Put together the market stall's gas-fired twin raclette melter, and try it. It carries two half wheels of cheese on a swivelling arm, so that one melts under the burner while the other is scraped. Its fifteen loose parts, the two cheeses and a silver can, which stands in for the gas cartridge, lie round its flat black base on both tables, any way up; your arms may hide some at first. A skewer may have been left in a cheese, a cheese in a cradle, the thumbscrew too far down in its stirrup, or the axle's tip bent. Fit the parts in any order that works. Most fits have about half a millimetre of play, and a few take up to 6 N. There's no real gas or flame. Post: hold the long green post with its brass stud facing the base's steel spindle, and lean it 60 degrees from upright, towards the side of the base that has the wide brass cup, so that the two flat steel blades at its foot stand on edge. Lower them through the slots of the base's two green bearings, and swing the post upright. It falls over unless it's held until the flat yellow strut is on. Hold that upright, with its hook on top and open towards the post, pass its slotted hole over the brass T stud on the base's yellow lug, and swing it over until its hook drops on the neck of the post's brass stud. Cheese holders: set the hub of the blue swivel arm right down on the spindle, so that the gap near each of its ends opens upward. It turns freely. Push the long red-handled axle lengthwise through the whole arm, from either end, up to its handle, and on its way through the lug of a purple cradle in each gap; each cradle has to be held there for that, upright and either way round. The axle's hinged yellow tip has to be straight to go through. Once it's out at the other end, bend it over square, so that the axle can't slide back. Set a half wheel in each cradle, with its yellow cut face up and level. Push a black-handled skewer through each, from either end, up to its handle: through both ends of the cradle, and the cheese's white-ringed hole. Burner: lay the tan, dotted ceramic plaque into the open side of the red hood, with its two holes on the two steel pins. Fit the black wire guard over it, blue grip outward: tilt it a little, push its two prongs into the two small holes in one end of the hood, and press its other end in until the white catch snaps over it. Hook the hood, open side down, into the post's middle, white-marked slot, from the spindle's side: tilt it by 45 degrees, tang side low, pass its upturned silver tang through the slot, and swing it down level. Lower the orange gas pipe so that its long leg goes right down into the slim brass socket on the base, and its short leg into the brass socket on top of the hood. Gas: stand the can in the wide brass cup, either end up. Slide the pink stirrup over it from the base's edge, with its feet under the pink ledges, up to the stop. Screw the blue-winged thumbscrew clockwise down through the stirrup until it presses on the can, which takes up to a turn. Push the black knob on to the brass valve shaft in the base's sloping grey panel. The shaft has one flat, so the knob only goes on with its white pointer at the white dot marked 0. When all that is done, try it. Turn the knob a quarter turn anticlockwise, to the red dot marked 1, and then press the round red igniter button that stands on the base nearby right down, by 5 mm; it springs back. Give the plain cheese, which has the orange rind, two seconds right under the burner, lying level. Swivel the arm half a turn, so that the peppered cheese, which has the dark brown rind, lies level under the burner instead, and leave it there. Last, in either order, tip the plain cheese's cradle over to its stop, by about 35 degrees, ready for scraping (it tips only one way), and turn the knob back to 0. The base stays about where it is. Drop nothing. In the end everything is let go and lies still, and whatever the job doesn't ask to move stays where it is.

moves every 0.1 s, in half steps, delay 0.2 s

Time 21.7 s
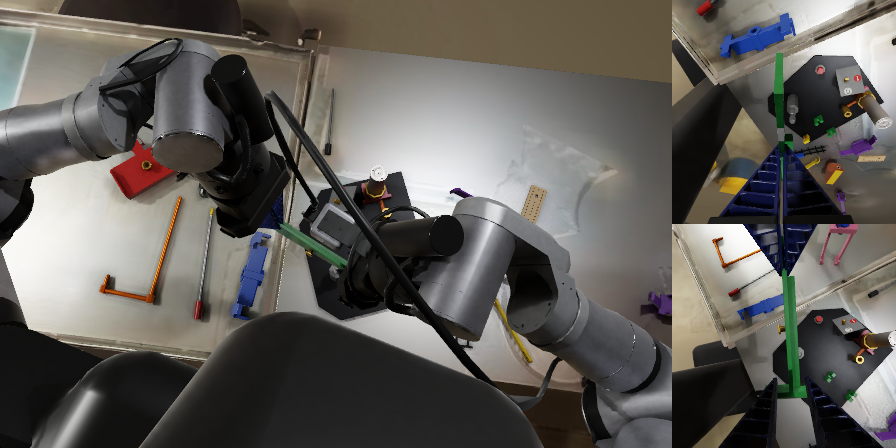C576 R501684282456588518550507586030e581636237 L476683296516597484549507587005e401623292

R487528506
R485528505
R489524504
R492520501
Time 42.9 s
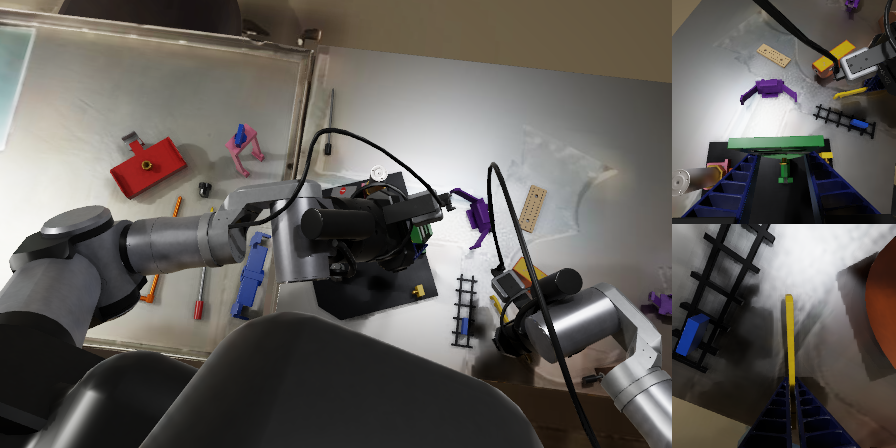C576 R582744258499600502589500546006e596634209 L534703298568571518524501403044e423654276

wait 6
R500486500
R498472501
R486460507509500507496
R473456514518500515496
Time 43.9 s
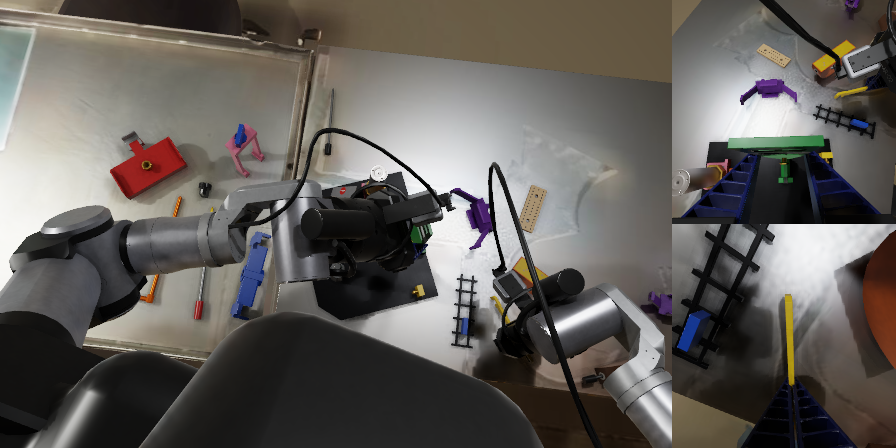C576 R583743257499600502589500546005e596633208 L534703298568571518524501403044e423654276

R455454516533500522496
R436450522545500531496
R428448518547502532496
R429444522551504531496
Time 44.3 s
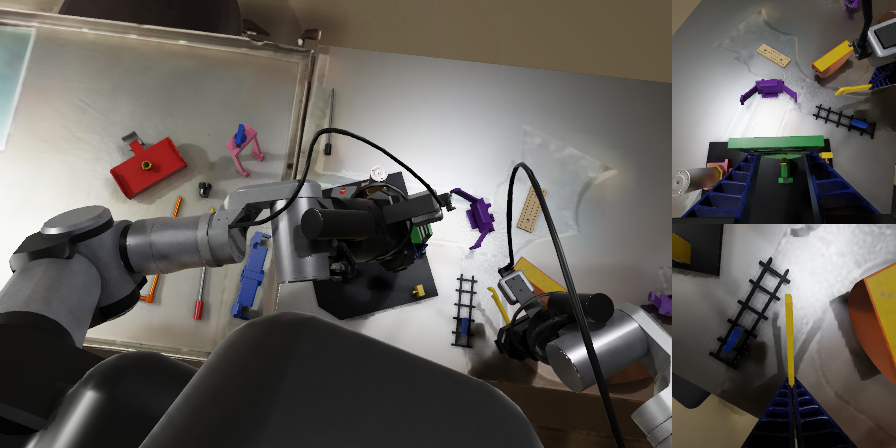C576 R576733261486597521589503546005e601626198 L534703298568571518524501403044e423654276

R426446519550504529496
R430448518550506527496
R429456520552510527496
R429464520553512526496
